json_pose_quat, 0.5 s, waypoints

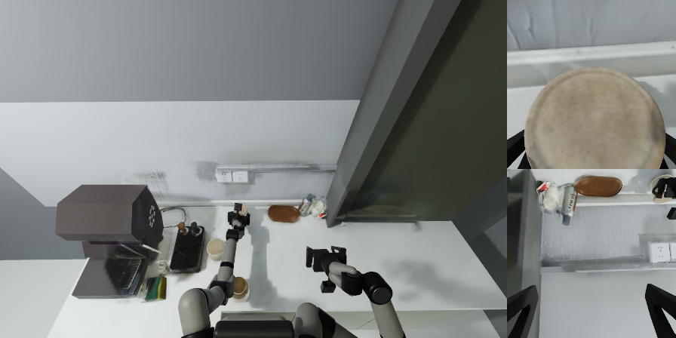R 275 -245 427, 79 3 -61, -3 100 2, 89. L 673 79 52, 86 -14 -50, -15 -99 3, 84. Camera -87 1 1227, 70 0 -72, 0 -100 0
{"right": {"position": [0.275, -0.245, 0.427], "rotation": [0.441, -0.006, 0.897, 0.016], "gripper": 0.089}, "left": {"position": [0.673, 0.079, 0.052], "rotation": [0.048, 0.863, -0.057, 0.499], "gripper": 0.084}}

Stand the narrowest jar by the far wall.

{"left": {"position": [0.682, 0.080, 0.039], "rotation": [0.032, 0.860, -0.047, 0.507], "gripper": 0.063}}
